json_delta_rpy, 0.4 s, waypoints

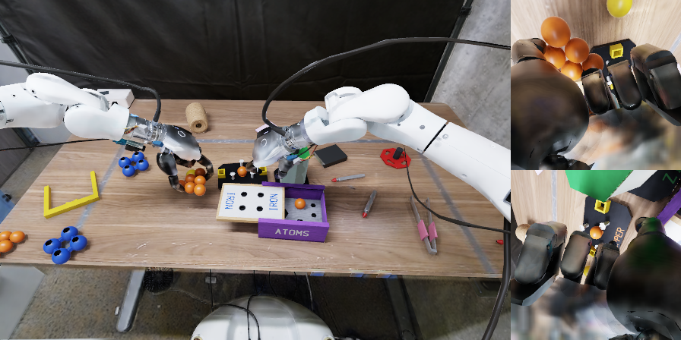R 521 -5 96, 30 -12 -95, -36 -93 0, 37, tips -24 -137 242, -22 -186 242, -3 -138 146, 20 -138 142, 36 -148 131. L 489 199 94, -14 -2 -99, 63 -78 -7, 56, tips -34 135 232, -36 202 233, -6 148 137, 11 154 131, 27 162 117. Camera 30 23 631, 68 1 -73, 1 -100 -1

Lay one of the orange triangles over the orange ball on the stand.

{"right": {"position": {"x": -44.0, "y": -61.1, "z": 12.4}, "rotation": {"roll": 3.6, "pitch": -4.1, "yaw": 25.8}, "grip": 0.42, "thumb": {"thumb_x": 0.3, "thumb_y": -0.7, "thumb_z": -0.2}, "index": {"index_x": 0.2, "index_y": 0.8, "index_z": -0.2}}, "left": {"position": {"x": 80.3, "y": -93.8, "z": 5.7}, "rotation": {"roll": 4.2, "pitch": 1.4, "yaw": 22.8}, "grip": 0.44, "thumb": {"thumb_x": -0.1, "thumb_y": -0.4, "thumb_z": 0.0}, "index": {"index_x": 0.0, "index_y": -0.1, "index_z": 0.0}, "ring": {"ring_x": -0.1, "ring_y": 0.1, "ring_z": -0.1}}}
